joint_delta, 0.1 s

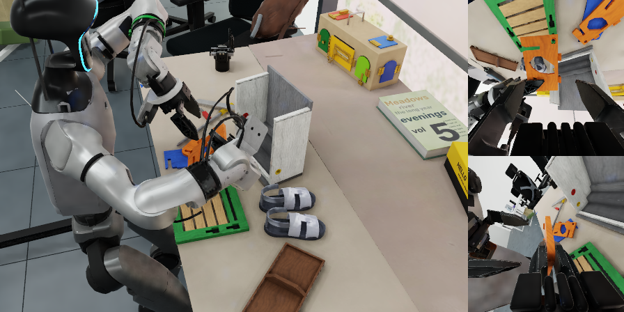R joints -67 -62 46 14 81 61 61, 273 -54 173, -11 95 -30, 67 -16 -73, 8. L joints -118 44 -78 -33 7 6 -79, 234 -22 199, 50 -15 -85, 20 98 -5, 79. Camera 159 -756 767, 16 73 -67, 98 -21 0

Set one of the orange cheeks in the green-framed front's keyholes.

R501460512457406410546492 L500503499496494501501501
